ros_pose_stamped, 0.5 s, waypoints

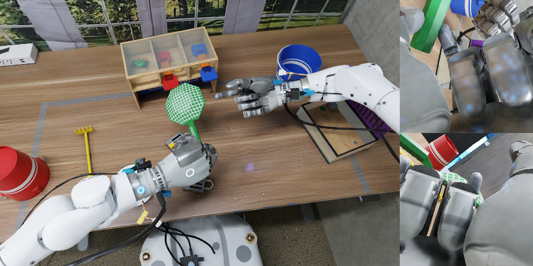R 534 -114 250, -33 83 44, -11 -50 86, 39, tips -59 -137 234, -56 -186 236, -23 -143 136, -2 -144 133, 17 -150 125. L 429 -35 164, 83 -20 -52, 9 -87 48, 15, tips -74 151 216, -75 176 218, -45 148 126, -24 151 123, -4 157 116. Camera 158 3 772, 46 -6 -89, -15 -99 -1
right_pose: {position: {x: 0.5336, y: -0.1139, z: 0.2499}, orientation: {x: 0.176, y: -0.499, z: -0.848, w: 0.037}}
right_gripper: {position: 0.0394}
right_thumb: {thumb_x: -0.0591, thumb_y: -0.1373, thumb_z: 0.2344}
right_index: {index_x: -0.0556, index_y: -0.1860, index_z: 0.2355}
right_middle: {middle_x: -0.0232, middle_y: -0.1425, middle_z: 0.1363}
right_ring: {ring_x: -0.0022, ring_y: -0.1442, ring_z: 0.1330}
right_little: {little_x: 0.0175, little_y: -0.1502, little_z: 0.1252}
left_pose: {position: {x: 0.4295, y: -0.0355, z: 0.1635}, orientation: {x: 0.857, y: 0.154, z: 0.451, w: 0.198}}
left_gripper: {position: 0.0155}
left_thumb: {thumb_x: -0.0743, thumb_y: 0.1505, thumb_z: 0.2164}
left_index: {index_x: -0.0754, index_y: 0.1757, index_z: 0.2184}
left_middle: {middle_x: -0.0449, middle_y: 0.1480, middle_z: 0.1257}
left_ring: {ring_x: -0.0241, ring_y: 0.1506, ring_z: 0.1231}
left_little: {little_x: -0.0044, little_y: 0.1568, little_z: 0.1158}

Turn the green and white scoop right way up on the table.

right_pose: {position: {x: 0.5179, y: -0.0623, z: 0.2284}, orientation: {x: 0.144, y: -0.461, z: -0.875, w: 0.038}}
right_gripper: {position: 0.0419}
right_index: {index_x: -0.0555, index_y: -0.1857, index_z: 0.2355}
left_pose: {position: {x: 0.4415, y: -0.0036, z: 0.2092}, orientation: {x: 0.797, y: 0.226, z: 0.482, w: 0.284}}
left_gripper: {position: 0.0003}
left_thumb: {thumb_x: -0.0744, thumb_y: 0.1505, thumb_z: 0.2165}
left_index: {index_x: -0.0757, index_y: 0.1765, index_z: 0.2186}
